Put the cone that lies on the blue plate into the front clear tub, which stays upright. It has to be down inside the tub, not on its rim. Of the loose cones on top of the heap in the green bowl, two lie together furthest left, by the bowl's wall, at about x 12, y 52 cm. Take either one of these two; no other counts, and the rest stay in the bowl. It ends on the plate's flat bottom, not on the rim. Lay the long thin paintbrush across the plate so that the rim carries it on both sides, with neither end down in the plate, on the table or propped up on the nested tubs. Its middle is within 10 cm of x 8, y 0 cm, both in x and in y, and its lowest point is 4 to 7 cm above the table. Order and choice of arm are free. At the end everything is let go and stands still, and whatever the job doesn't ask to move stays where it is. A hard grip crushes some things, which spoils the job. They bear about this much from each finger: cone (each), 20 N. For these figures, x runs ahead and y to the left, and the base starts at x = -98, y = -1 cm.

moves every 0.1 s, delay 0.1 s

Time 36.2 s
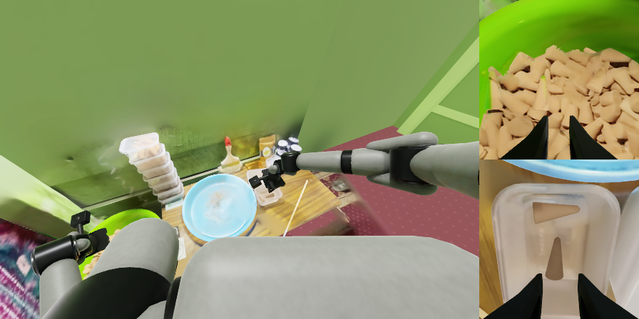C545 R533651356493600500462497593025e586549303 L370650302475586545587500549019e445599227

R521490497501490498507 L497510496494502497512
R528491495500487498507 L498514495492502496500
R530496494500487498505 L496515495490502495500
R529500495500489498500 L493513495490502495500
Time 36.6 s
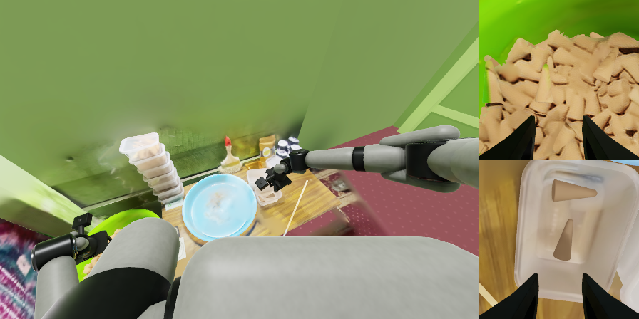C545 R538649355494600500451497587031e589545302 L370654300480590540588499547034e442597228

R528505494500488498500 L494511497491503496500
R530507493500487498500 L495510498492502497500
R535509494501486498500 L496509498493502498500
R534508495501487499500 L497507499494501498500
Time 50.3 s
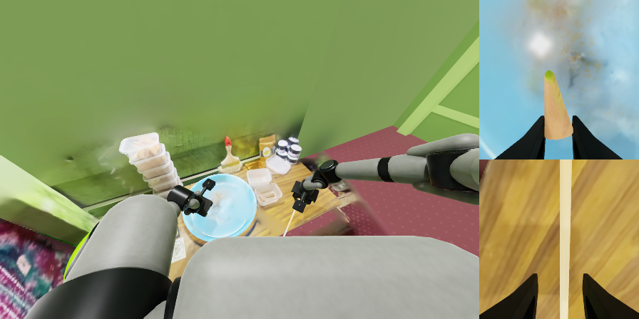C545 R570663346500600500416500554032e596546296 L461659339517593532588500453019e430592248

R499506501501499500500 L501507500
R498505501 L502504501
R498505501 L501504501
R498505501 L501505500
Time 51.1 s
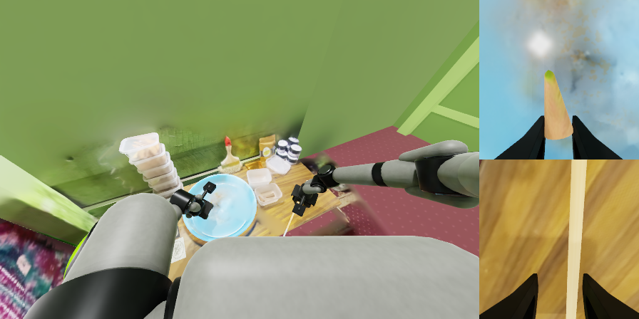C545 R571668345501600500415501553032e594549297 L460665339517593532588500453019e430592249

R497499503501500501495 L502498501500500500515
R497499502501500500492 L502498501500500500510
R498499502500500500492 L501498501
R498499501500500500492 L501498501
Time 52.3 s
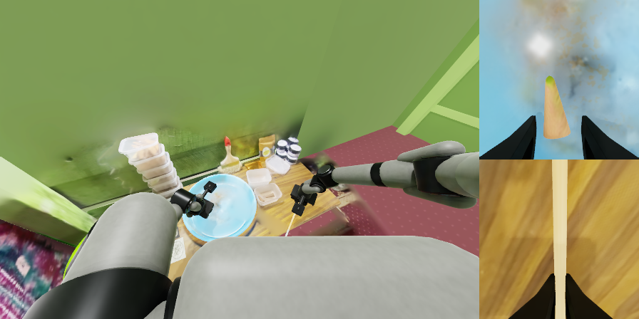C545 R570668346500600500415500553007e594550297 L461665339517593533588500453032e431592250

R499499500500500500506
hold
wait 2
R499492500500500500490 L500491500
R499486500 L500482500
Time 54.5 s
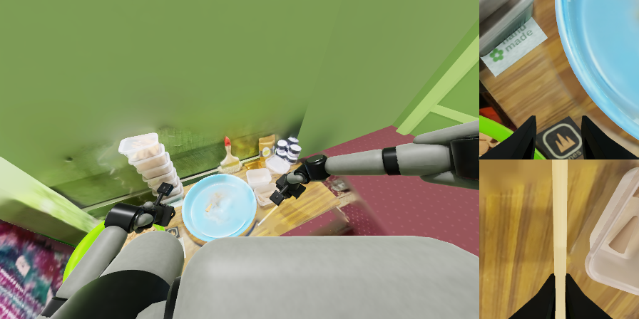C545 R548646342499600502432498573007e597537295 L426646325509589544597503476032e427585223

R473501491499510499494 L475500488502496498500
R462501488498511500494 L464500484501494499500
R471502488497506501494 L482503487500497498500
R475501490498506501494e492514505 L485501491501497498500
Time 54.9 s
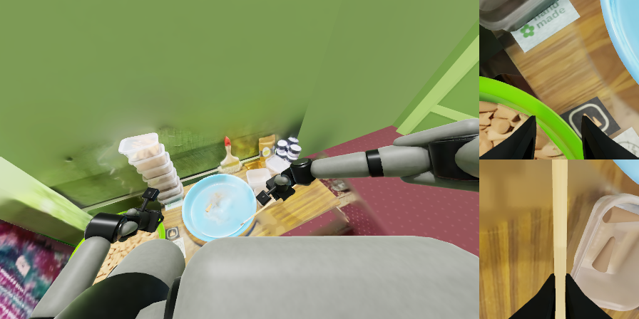C545 R537646340500600502441498581007e593540298 L415646320507589546598502481032e428584218

R472499493499510500494e489516506 L482500491501497498500
R464501490499511500494 L475499488501495499500
R470500489498505502494 L486500492501497499500e510505494
R472499491498506501494 L490501494501498499500e512507495
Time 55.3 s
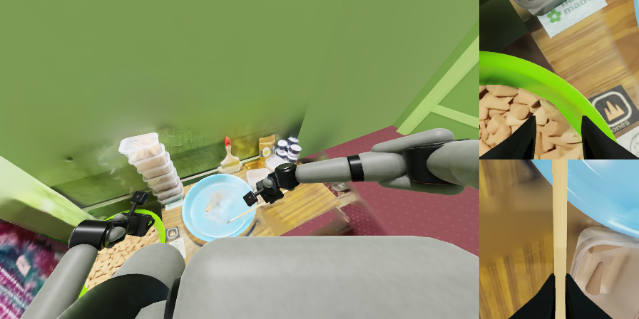C545 R528647338501600503451498587007e589546301 L409646317506588547599502485032e429583216

R472500494499511500494 L487500494501498499500
R462501491499512501494 L485497495502498499500
R470500490499506502494 L488497496
R474500492499506501494 L494500496
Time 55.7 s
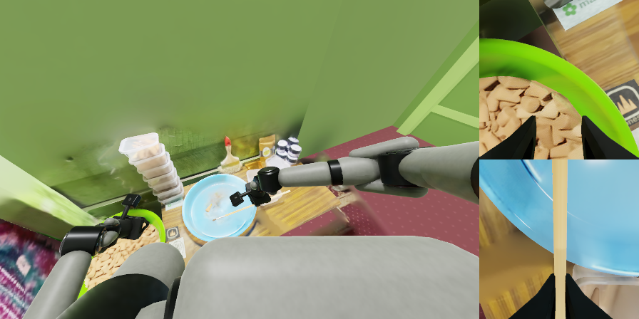C545 R514647334500600501462499593007e581553304 L403646315505587549599500489032e432585214

R473501495500510500494 L495500496500499499500e509507500
R462501493500512500494 L492499496e510508500
R470499492499506502494 L495498499
R471499494499506502494 L499498501
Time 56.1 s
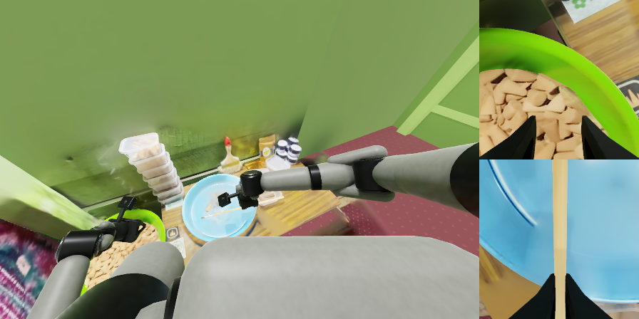C545 R503647332501600501474499597007e571560305 L401647313505587549600500490032e435587214

R472501495500510500494
R464501492500511500494
R460499489499508502494 Le507506501
R469499494500508501494 Le508507502
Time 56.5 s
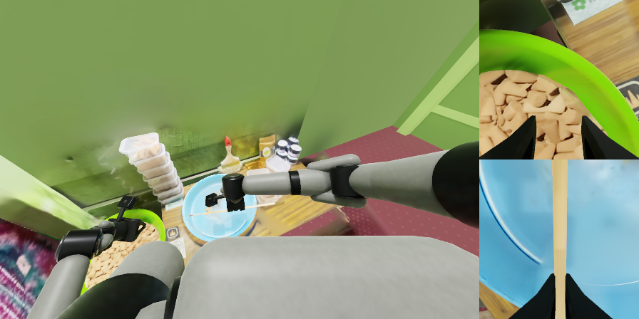C545 R494648330502600501485499599007e562565305 L401646314505587549599500490032e435587214

R477500497500507501494
R485501497500505501494 L503499501
R487499499501504500494
R490499500501504499494
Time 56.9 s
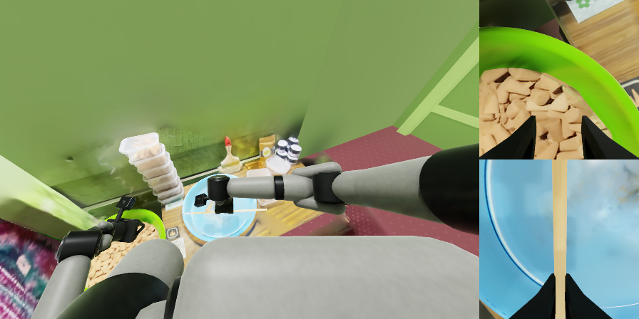C545 R484648327500600500494500600007e553570304 L400647313505587549600500491032e436589214

R488499500501503500494 Le508506502
R490499501501503501494 Le509506502
R493499501
R497500501
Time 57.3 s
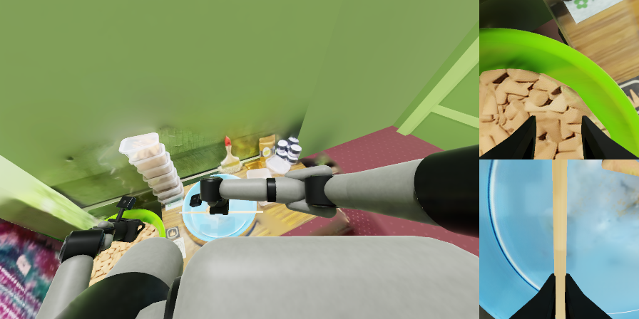C545 R480649326500600500499500600007e548572303 L401647313505587549600500490032e438590215

R496499502501502500494
R495500502e492496501
R494499501501503500494e491496501
R496498500 Le506504501
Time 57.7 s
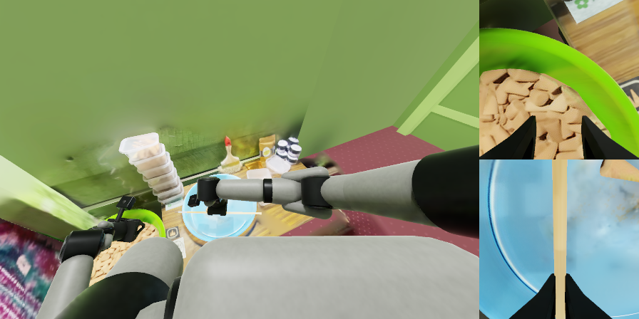C545 R478649326501600501501499600007e546572302 L400647313505587549600500490032e438590215

R498497503 Le506504501
hold
R502500502
R501499502
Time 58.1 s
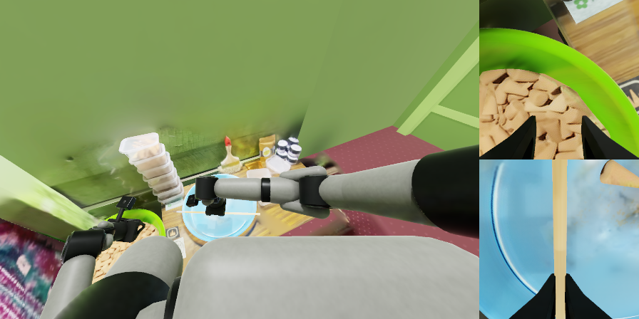C545 R477649326500600501503499600006e545572303 L401647313505587549600500490032e440591215

R501499501
hold
hold
hold
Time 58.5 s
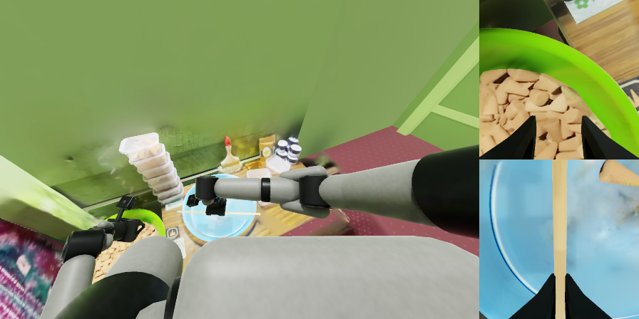C545 R477649326500600501503499600006e545572303 L400647313505587549600500490032e440591215

R500503500
R500507499
R500507498
R498507497
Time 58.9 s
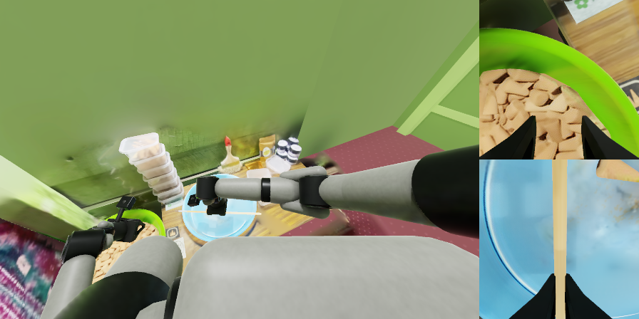C545 R478650327501600501504499600006e545572302 L400647313505587549600500490032e440592215

R498507498500499500494
R498506499
R498505498
R497506498
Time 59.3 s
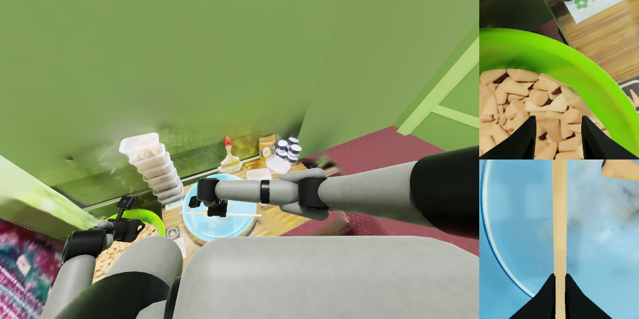C545 R478653326502600500504500600006e544573302 L400647313505587549600500490032e440592215

R498504498e497497501
R498502499e498495502
R498499498
R498498501
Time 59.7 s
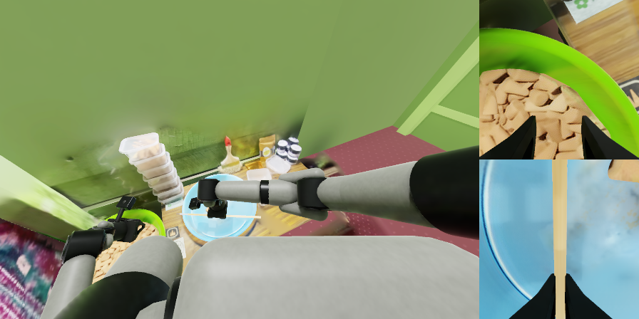C545 R478654326501600500504500600006e544573302 L400647313505587549600500490032e440592215

R498499499
R498499499
R498500498
R500500499
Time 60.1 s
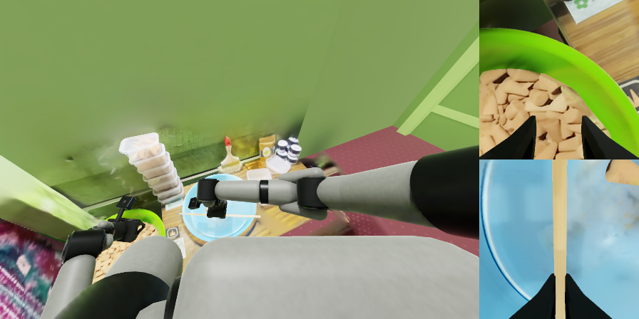C545 R477654326501600500503499600006e544573302 L400647313505587549600500490032e440592215

hold
R500499500500500500526
R500500500500500500526
R500500500500500500521
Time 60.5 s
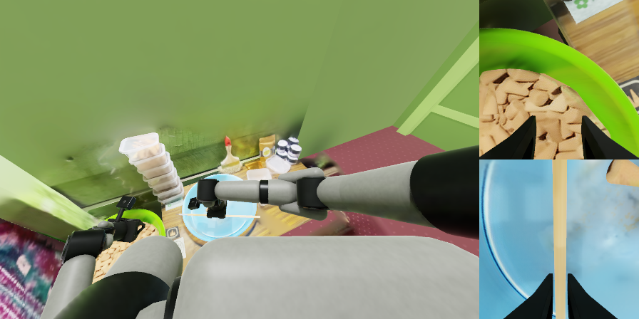C545 R477654326501600501503499600019e544573302 L400647313505587549600500490032e440592215

hold
hold
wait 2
R500491500500500501500
R500483500500500503500
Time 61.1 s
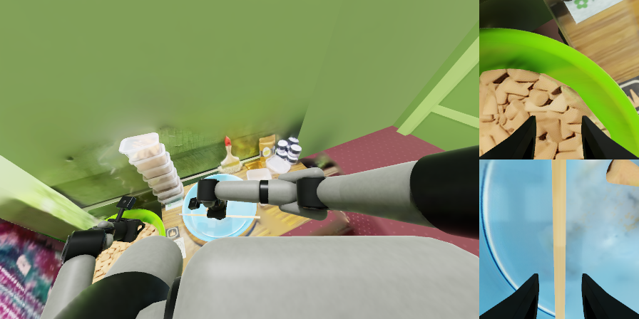C545 R477654326501600501503499600031e544572302 L400647313505587549600500490032e440592215

R502471500500500505500
R509466502500501505500
R515467504500501505500
R518470503500501505500
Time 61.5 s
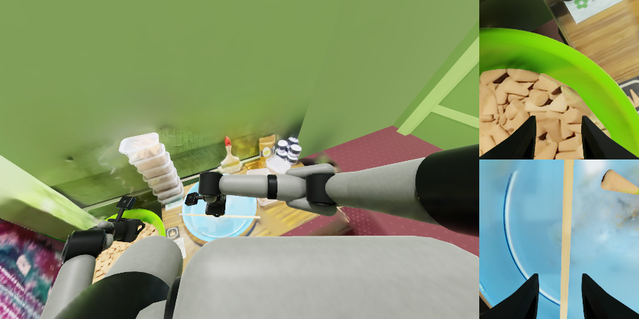C545 R476643325493600501501499600031e550571304 L400647313505587549600500490032e440592215

R520477503500502503500
R518482502500502502500e523488504
R513487502e516488504
R510489504500501501500
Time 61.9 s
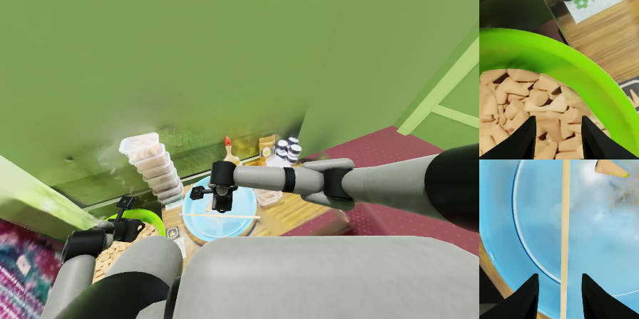C545 R482635324488599501502499600031e559568305 L400647313505587549600500490032e440592215

R505493503
R502496501
R501497500
R500497500
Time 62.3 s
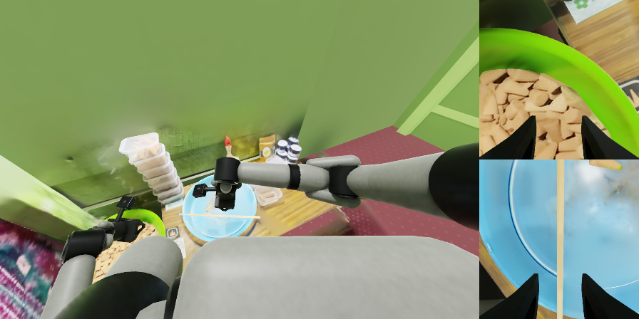C545 R484633325488599502502499600031e562566306 L400647313505587549600500490032e440592215

R500497500
R500497500
R500497501
R501498501
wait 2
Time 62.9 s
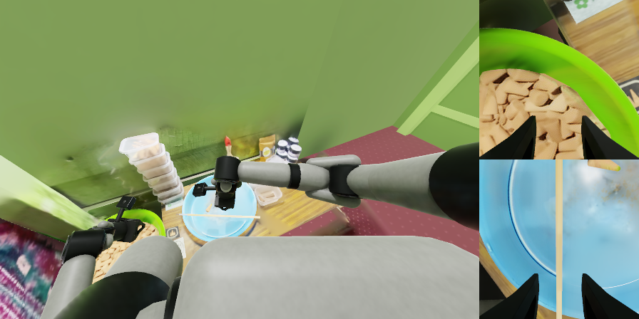C545 R484633326488599502503499600031e562566306 L400647313505587549600500490032e440592215

hold
hold
hold
hold
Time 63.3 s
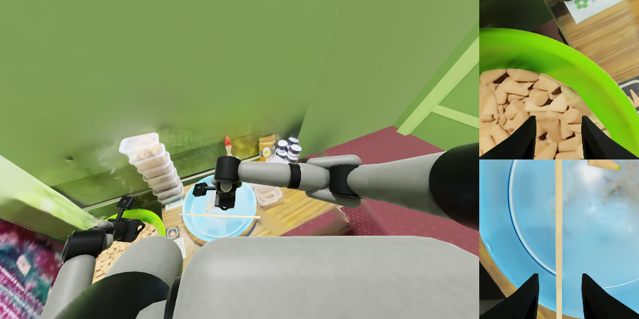C545 R484633326488599502503499600031e562566306 L400647313505587549600500490032e440592215

hold
hold
hold
hold
